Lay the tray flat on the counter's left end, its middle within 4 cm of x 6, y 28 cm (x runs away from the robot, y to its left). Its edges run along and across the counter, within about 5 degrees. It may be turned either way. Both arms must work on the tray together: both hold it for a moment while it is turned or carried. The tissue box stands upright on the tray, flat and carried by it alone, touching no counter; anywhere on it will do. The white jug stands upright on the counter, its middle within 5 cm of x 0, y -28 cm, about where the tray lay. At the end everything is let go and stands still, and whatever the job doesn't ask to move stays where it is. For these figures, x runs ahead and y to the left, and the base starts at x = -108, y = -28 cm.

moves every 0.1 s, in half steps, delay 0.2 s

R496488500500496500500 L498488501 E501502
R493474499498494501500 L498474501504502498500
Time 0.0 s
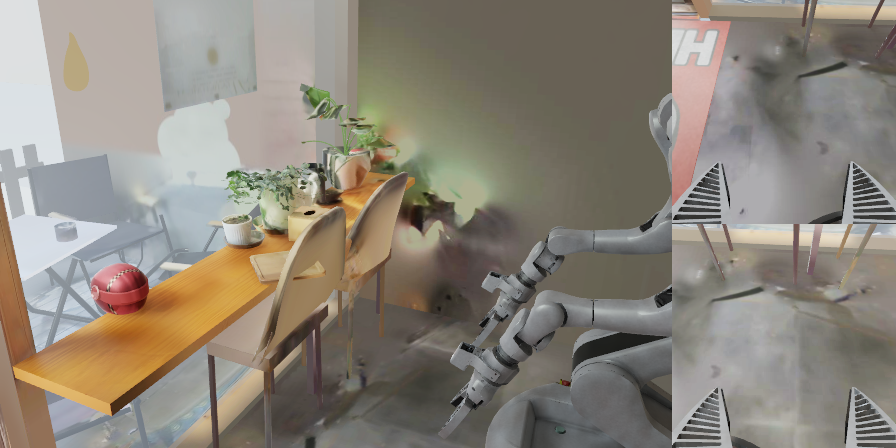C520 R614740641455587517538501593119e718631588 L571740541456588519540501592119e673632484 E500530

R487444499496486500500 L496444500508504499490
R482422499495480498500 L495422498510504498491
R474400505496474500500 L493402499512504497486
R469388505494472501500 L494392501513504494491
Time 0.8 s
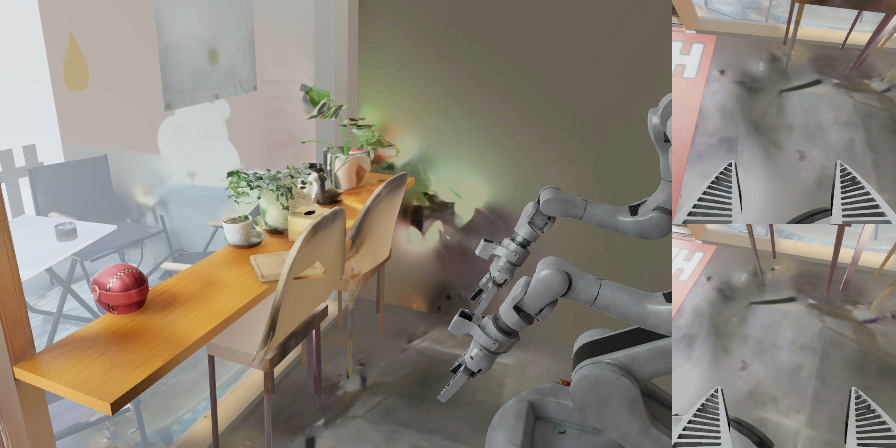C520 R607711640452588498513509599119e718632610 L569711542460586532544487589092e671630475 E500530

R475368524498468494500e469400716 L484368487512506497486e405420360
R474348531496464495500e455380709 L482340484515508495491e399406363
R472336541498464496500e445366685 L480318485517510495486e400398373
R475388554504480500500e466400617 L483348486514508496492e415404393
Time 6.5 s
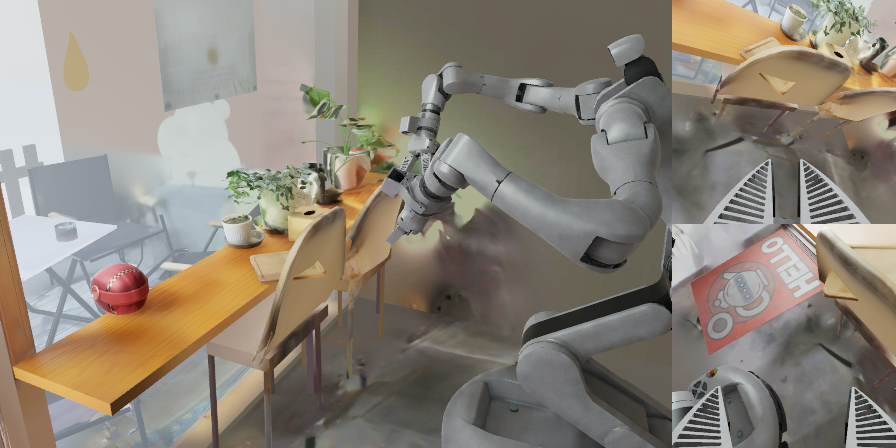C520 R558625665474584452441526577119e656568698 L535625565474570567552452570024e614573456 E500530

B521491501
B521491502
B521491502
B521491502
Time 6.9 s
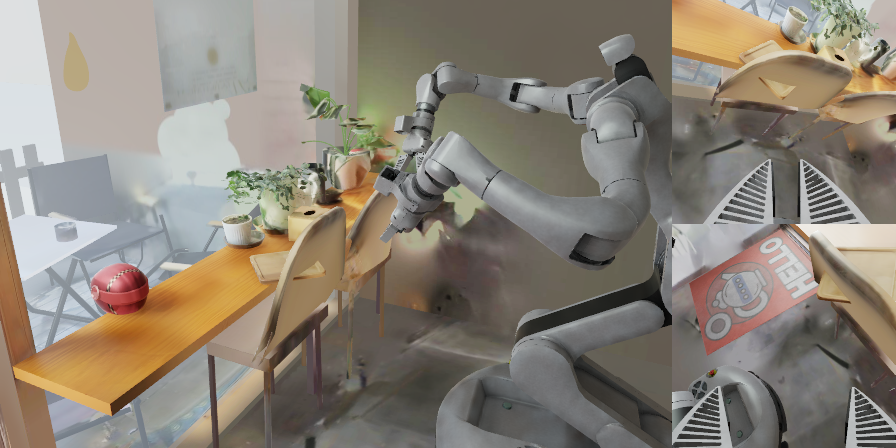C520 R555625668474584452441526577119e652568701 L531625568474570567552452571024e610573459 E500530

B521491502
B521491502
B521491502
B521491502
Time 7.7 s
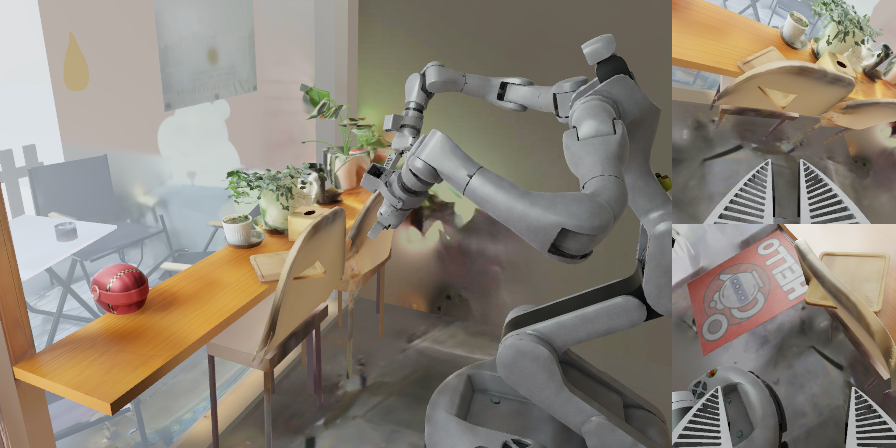C520 R547625674474584452441526576119e644568708 L524625574474570567551452571024e604573465 E500530

B521491502
B521491502
B521491502
B521491502
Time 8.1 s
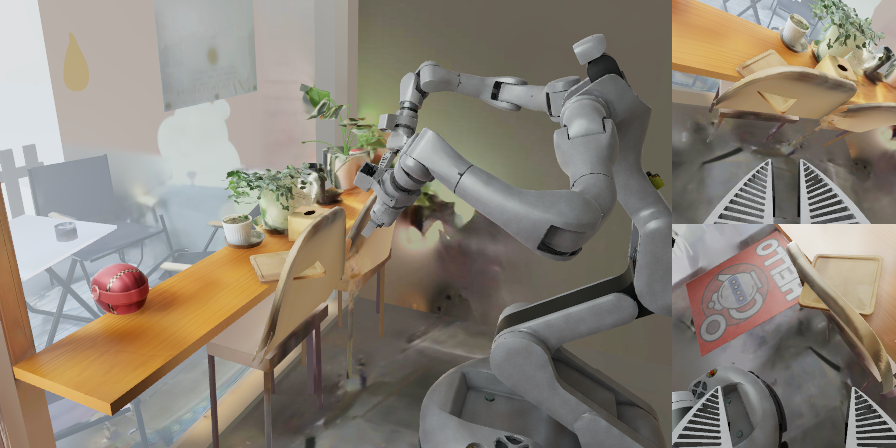C520 R542625677475584452440526576119e640568711 L520625577474570566551452571024e600573469 E500530

B521491502
B521491502
B521491501
B521491501
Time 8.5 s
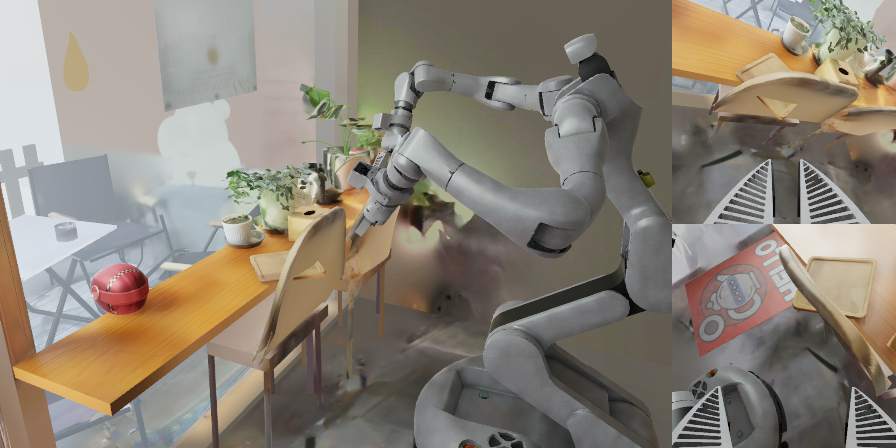C520 R538625680475584452440526576119e635568715 L516625580473570566551452571024e597573472 E500530

B521491502
B521491502
B521491502
B521491502
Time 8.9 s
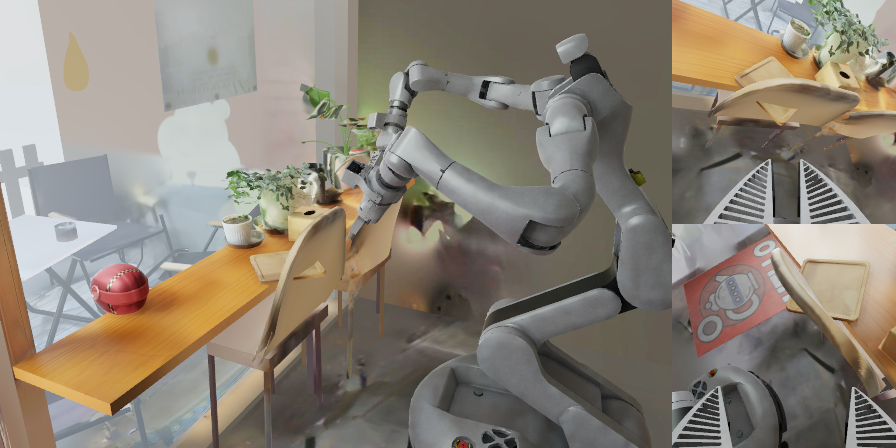C520 R534625683475584452440526576119e631568718 L513625583473570566551452571024e593573475 E500530

B521491502
B521491502
B521491502
B521491501
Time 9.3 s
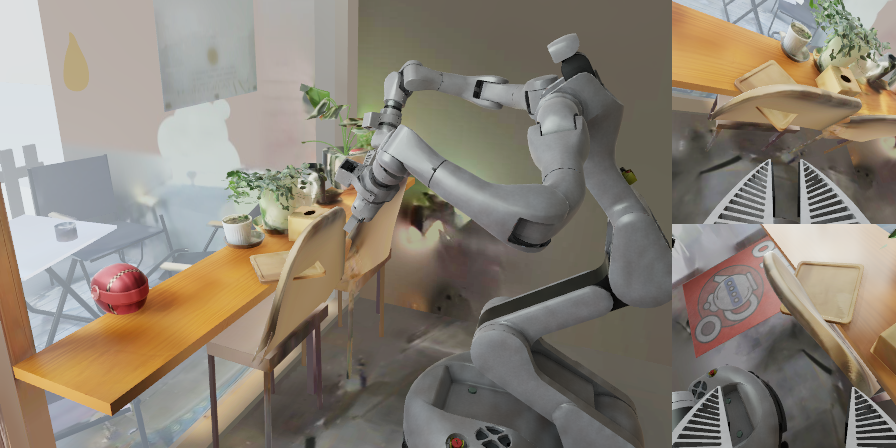C520 R530625686475584451440526575119e627568721 L509625586473570566550452572024e590573478 E500530

B521491501
B521491502
B521491502
B521491502
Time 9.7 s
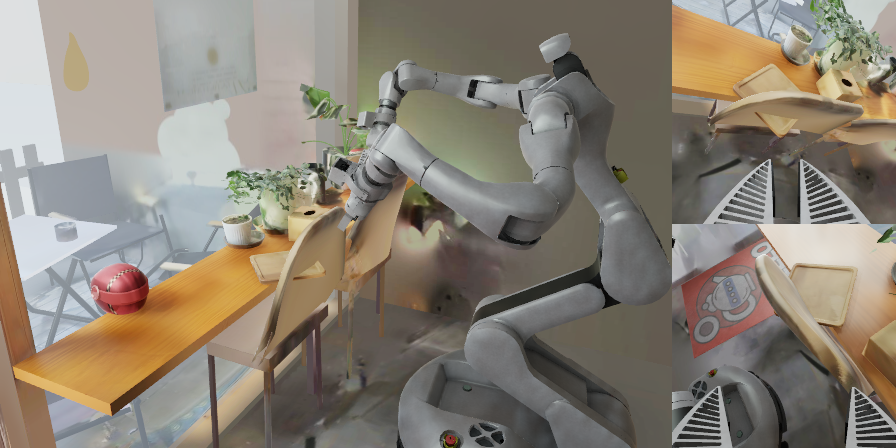C520 R527625688475584451439526575119e624568724 L506625588473570566550452572024e587573481 E500530

B521491502
B521491501
B521491501
B521491502
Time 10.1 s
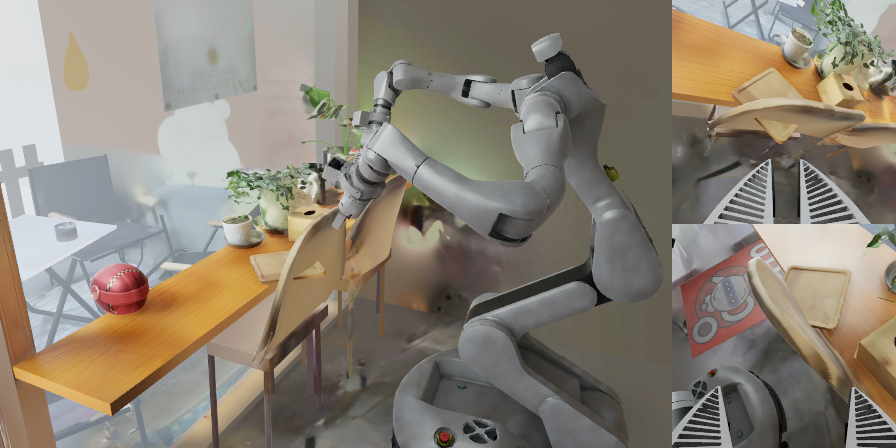C520 R522625691475584451439526575119e619568727 L502625591473570566550452572024e583573484 E500530

B521491502
B521491502
B521491502
B521491502
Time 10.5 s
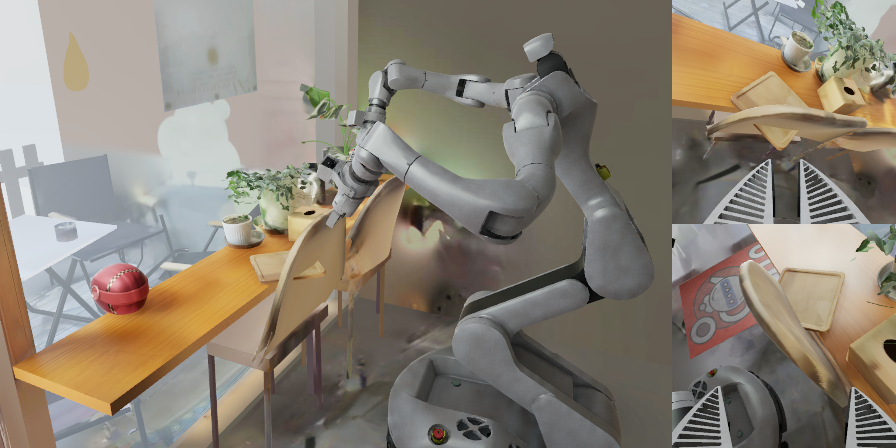C520 R519625694475584451439526575119e616568730 L499625594472570566550452572024e580573487 E500530

B521491502
B520491501
B520491501
B521491502
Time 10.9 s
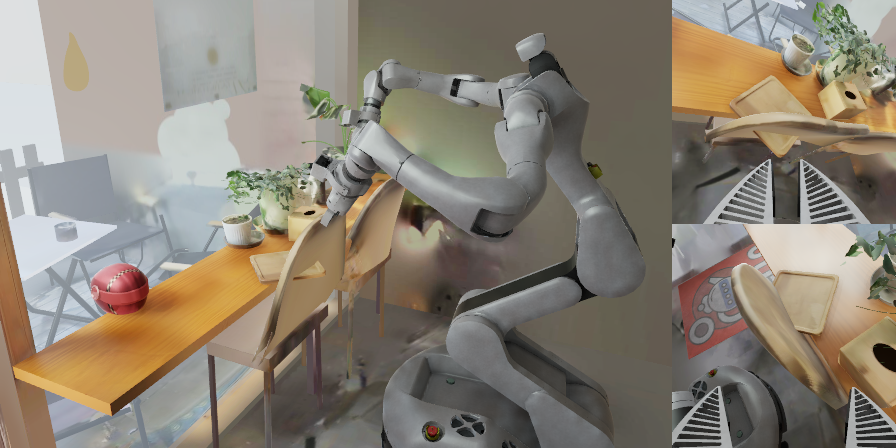C520 R514625697476584451439526575119e611568734 L494625597472570566550452572024e577573490 E500530

B521491502
B521491502
B521491502
B521491502
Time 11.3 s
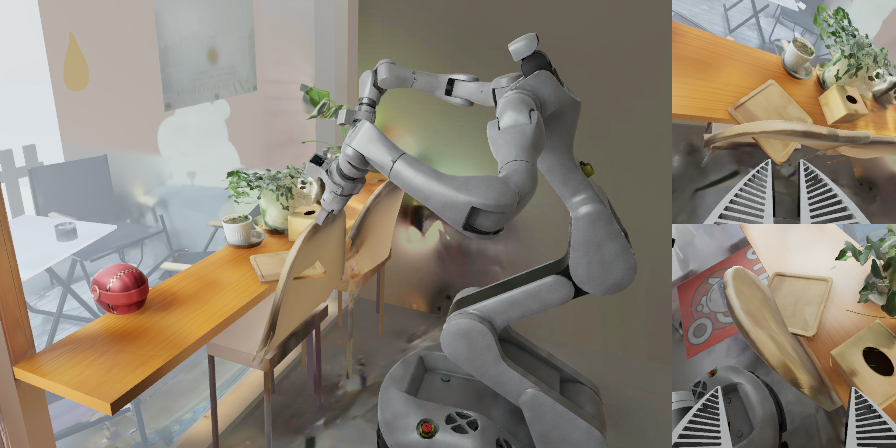C520 R510625700476584451438526574119e607568737 L491625599472570566549452572024e573573493 E500530

B521491502
B521491501
B521491501
B521491502
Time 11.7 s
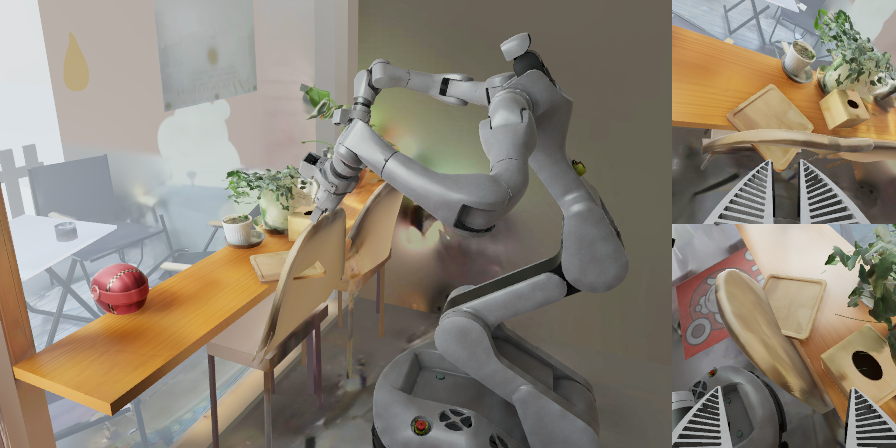C520 R506625703476584451438526574119e603568740 L487625602472570566549452573024e570573496 E500530

B521491502
B521491502
B521491502
B521491502
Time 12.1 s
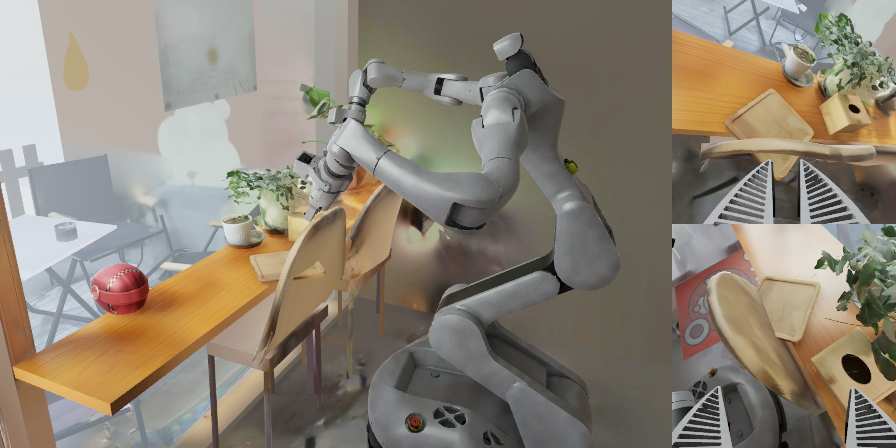C520 R502625706476584451438526574119e599568743 L483625605472570566549452573024e566573499 E500530

B521491502
B521491501
B521491501
B521491502
